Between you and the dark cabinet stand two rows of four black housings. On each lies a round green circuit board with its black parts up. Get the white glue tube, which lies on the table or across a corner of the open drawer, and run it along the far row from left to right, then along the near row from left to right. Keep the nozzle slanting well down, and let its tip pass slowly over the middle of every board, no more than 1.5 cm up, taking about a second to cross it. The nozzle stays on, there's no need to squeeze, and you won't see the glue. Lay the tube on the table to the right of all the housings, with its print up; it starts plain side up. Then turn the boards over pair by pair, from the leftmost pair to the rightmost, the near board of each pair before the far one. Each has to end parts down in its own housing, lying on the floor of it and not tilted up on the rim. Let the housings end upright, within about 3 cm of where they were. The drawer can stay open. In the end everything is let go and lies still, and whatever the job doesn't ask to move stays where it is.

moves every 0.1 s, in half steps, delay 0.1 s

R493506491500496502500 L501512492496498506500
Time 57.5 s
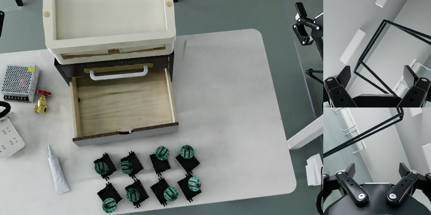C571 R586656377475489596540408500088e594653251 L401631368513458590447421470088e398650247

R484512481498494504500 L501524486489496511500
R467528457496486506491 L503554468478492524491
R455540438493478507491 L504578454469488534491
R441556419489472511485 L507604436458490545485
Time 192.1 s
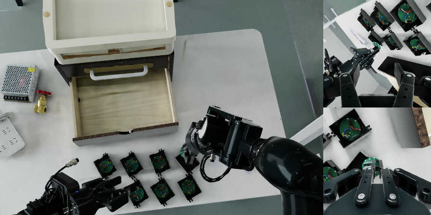C571 R516756303479598504521501598011e556643271 L475726273573554541567451444062e380659220

R502494498 L500500500585556545500
R502482498 L500498502577550542500
R502470500 L502498500569546540500
R490464495501518510490 L506498500550534528500
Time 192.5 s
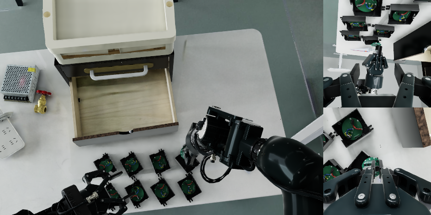C571 R516754302479598503520501598011e559641270 L474726274572554544544513411062e381656223

R481462484499534518490 L508500501533522517500
R473460464491556531490 L524506506515510507500e519496540
R463456457489574541490 L537514511e530502551
R463456443478582550490 L559516515
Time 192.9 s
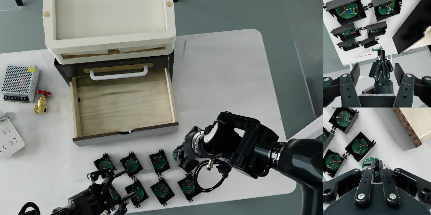C571 R508745297461591512554512583011e570639268 L478728275572553545535529411062e384657229

R461454439471582556490 L569522518
R468462447472568548490 L567520516
R476472454473554540490e562540457 L559514517e550514548
R484482471482534527490e539532469 L537508511e539498543
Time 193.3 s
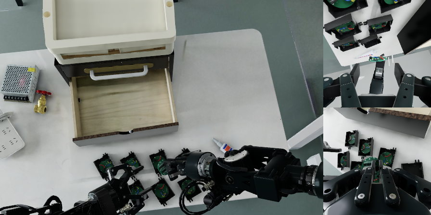C571 R499736287438576521575549544011e584644261 L489732279572553545535528411062e391661236

R498494480487518515490 L524504504
R500498494496508506490 L510502501
L506500500
hold
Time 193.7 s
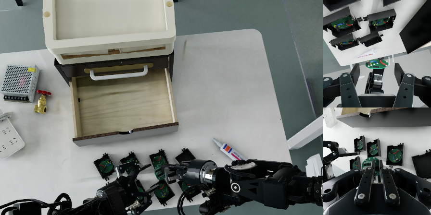C571 R499735285436573522575556535011e588647258 L492733279572553545534529411062e395662240

hold
hold
L506504502
L512510505
L521518512
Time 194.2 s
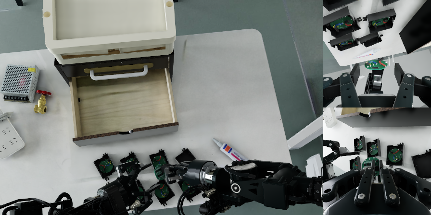C571 R499735284436573522575556535011e588647258 L493733280572553545534529411062e397662241

L529524514e538510525
L525518510e534502525
L516508505502502498500
L508502503
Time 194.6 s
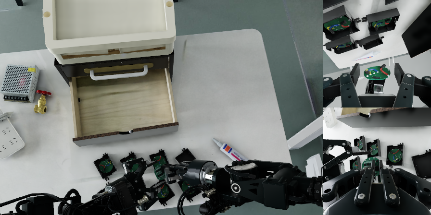C571 R499735285435573522575556535011e588647258 L497737282573552545535529411062e402664244

hold
L502502498498500500472
L500502498498500500472
L500500498500500500482e507492509
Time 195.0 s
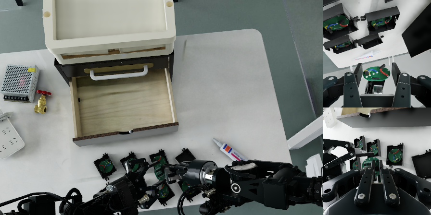C571 R499735285436573522575556535011e588647258 L498737283573552545535529411043e402664245

L500500498500500500492e507492509
R500500500498500500514 L500500500500502500492
R500500500498500500507 L500500500500500500492
hold
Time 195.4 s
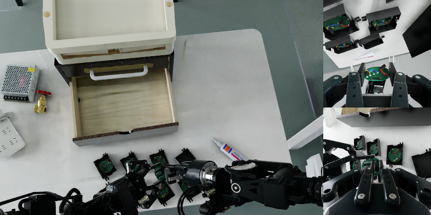C571 R499735284436573522575556535018e588647258 L497737282573552545534529411043e403663245

hold
hold
hold
R510486497
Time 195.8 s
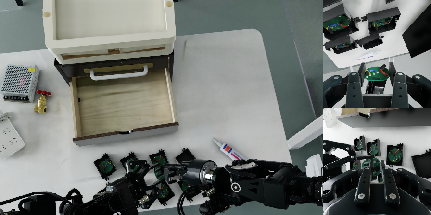C571 R499735285436573522575556535017e589646257 L497737282573552545535529411043e403663246

R520474496
R537458495502500500500
R547446494504498500500
R536458497518484496500 L500500498491494493490e503496506
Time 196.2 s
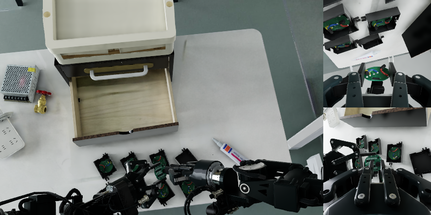C571 R504728283435573521574556536017e593642255 L497737282573552545535529411043e403663246

R524476500531470491500 L500500498479486486490e502500500
R508490495549450486536 L502502498460472477490
R502498496564436481536 L502502498443460465490
R497500494570428478524 L500500496429448456490
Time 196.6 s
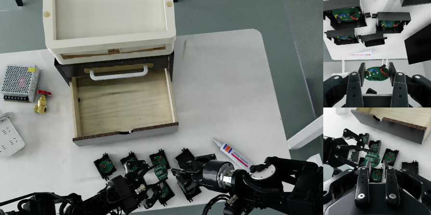C571 R507725283435572524559529575046e596637253 L498737282573552544554496416043e402665243

R495500494574424476506e496496504 L500500496422442451490
R493500491576422474500e494498505 L502498494418440449490
R497504490574424474500 L502498494418440449490
R493502489576424474500 L502496496418440449490
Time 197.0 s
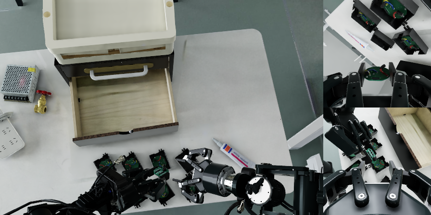C571 R507725281434570527507471595052e594635254 L499737282572552545568435466042e400673235

R493498493578424474500 L502496496418442449490
R493500491577424470500 L504496498420440447490
R493500493577426470500 L504496498420440447490
R491498493579426470500 L502496498420442449490
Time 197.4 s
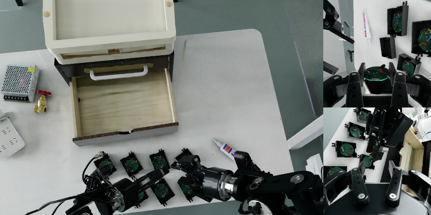C571 R506726280433568530452430553052e590633258 L499736281572552545537415538042e400680226

R491500491579426470500 L502496502422442451490
R491498491577426470500 L502496502437452461490
R491500491575428468500e460486525 L502496500450464468490
R484506497562444473500e460500521 L500498500471478482490
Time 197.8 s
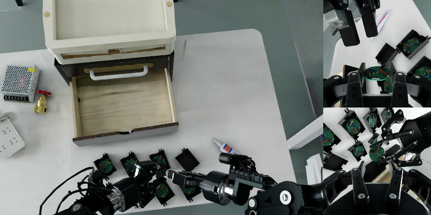C571 R506726279432566532427436476052e582630262 L500735282572553545494440580043e402686218

R480514500546458482500 L498500502487490491490
R476522502525474488500 L500500500494496496490e498498504
R471524508513488493500
R478516502504494498500e504528500
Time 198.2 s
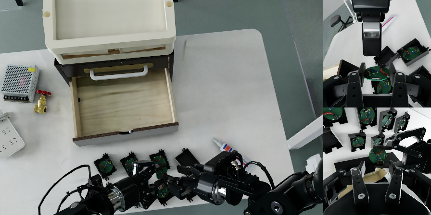C571 R502729281432565534428451450052e576632266 L500735282572552545488445583042e403688217

R488510497e523526492
R504508500
R504504500
hold
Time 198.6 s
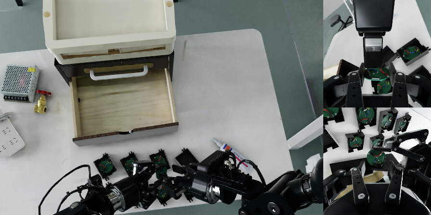C571 R500730281431565533429451449052e577635266 L500735282572552545488445583042e403687217

hold
R496506500
R492510503500500498500
R481520506498500496500
R473526508497502494500e488526505
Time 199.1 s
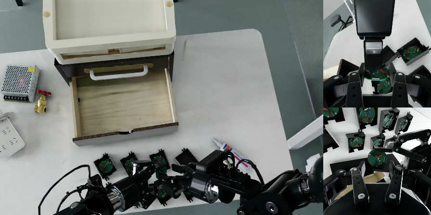C571 R499732282433566533428452449052e576636266 L499735282572552546488445583042e403687217

R478520504e496526502
R488514499
R496508498
R498502498
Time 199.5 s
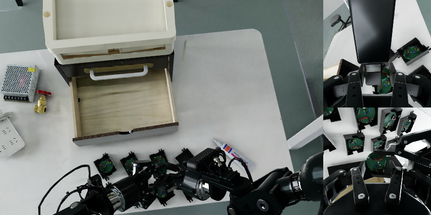C571 R496735283434568533427453450052e575639267 L499735282572552546488445583042e403687217

R498500498500500498481
R498500498500500498481
R496500498500498500488e508506497
R498500498500498500493e510506495
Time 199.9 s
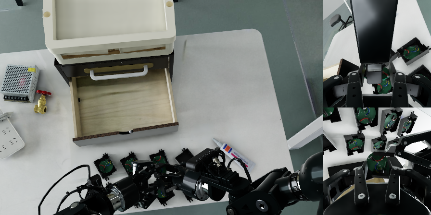C571 R495735283435568533427454450041e575640267 L499735282572552546488445582042e403687217

R500500498500500500493 L502500498500500500521
R500500498500500500493 L502500498500500500521
L502500500500500500515
hold
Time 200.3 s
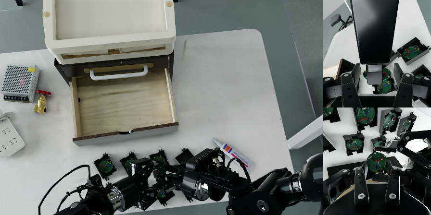C571 R495735283434568533427454450041e575640266 L499735282572552546488445583061e403687217

hold
hold
hold
L487492493
L475482486
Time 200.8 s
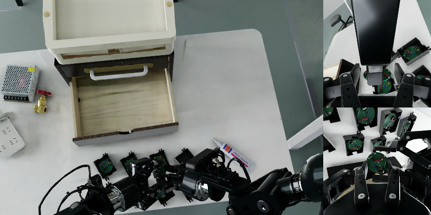C571 R495735283434568533427454450041e576640266 L499734281572552546488445582061e401686216

L458474476
L446468469
R513510507505488490490 L436476475
R529518514512478481490e500486500 L431486484
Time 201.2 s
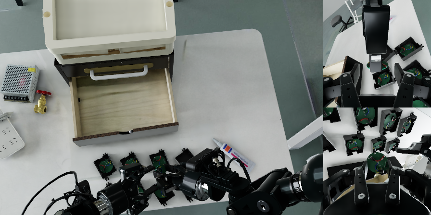C571 R496736283435569531427456447041e575639266 L490728276572552546488445582061e393681211

R554532531523458466490e490474505 L407492486
R573546540530442456490 L387492485
R576548548530436456490 L383496488
R567546542525438460490 L393496489
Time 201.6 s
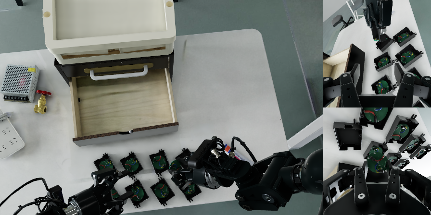C571 R510745289446581522446486417041e572636268 L471726274573552545488445582061e383671204

R546540530516456473490 L422498492
R525534518507472485490 L448502496
R507532507502486494490 L478500498
R500532498 L490500501e496488504
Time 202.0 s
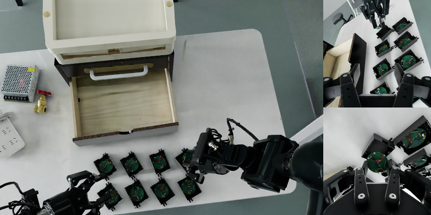C571 R517752294453587518465500406041e567636269 L460726272572553545488445583061e378663200

R497524494 Le496492506
R499518494
R496510498
R496504496
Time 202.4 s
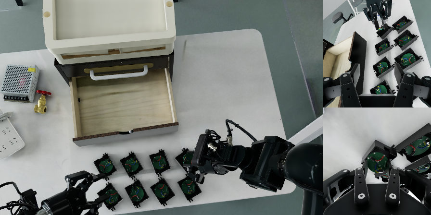C571 R517756294453587517465500406041e566640269 L460726272572553546488445583061e377662200

R496500498
R496500498
hold
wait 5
R500500500500500500514 L486500499
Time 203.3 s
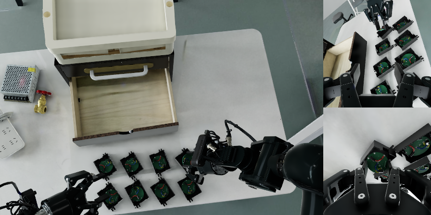C571 R517756293453587517466499406041e566640269 L460726273572552546488445582061e377661200

R500500500500500500511 L474500498
R500500500500500500508 L436504497
R500498500 L408506492
R502488498 L392510493
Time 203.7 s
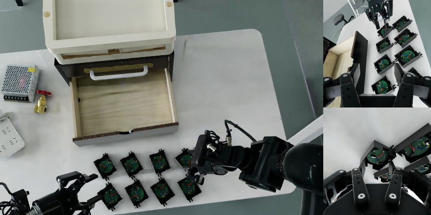C571 R517756293453587517466499406051e566639269 L450725272573551545488444582061e375657198

R506476499 L394508493
R522460502 L422506496
R534448503 L450506496
R558436505 L480504496
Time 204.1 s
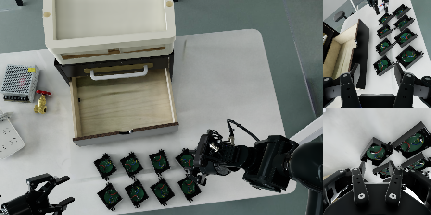C571 R520749292452586516466499406051e569633268 L435725271572552546488444582061e373650196

R576428506 L490504499
R582428509 L498504498
R577428510
R555446509
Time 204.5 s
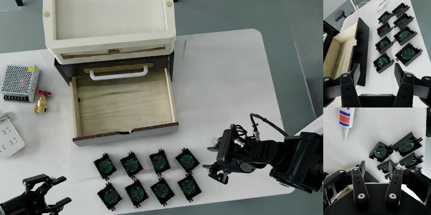C571 R534736292453587515467498406051e578622263 L434725271572552546488445582061e373650196

R535464509
R516484503
R508494503
hold
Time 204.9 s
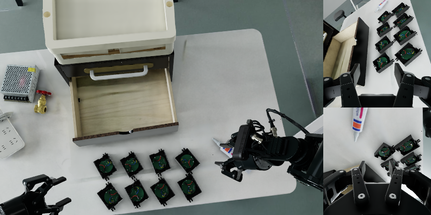C571 R539732293453586517466499406051e582618260 L434726271572552546488445582061e373650196

hold
hold
hold
hold
